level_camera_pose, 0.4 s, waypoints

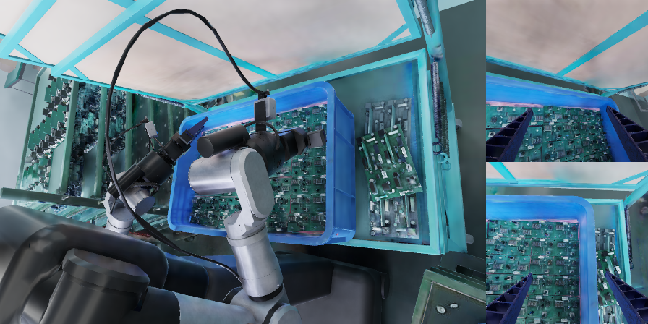R -282 578 261, 5 83 56, 100 -1 -6, 103. L -571 528 356, 50 40 77, 78 -59 -20, 103. Camera 839, -59 75 29, 78 62 0
R430645315505583556600499494103 L357632339550540577578441480103

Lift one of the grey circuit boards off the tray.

L379628327569530566546412492103
